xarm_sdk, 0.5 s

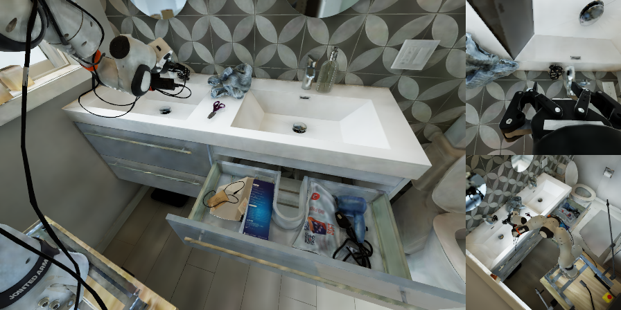R 801 181 110, 81 22 -54, -26 97 1, 86. Camera 122 -491 451, 61 35 -71, 45 -89 -5
arm.set_servo_cartesian([801.4, 181.0, 109.6, 178.7, 57.1, -166.3])
arm.set_gripper_position(821)

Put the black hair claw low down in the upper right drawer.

arm.set_servo_cartesian([833.3, 203.0, 92.5, 180.2, 57.9, -164.0])
arm.set_gripper_position(820)
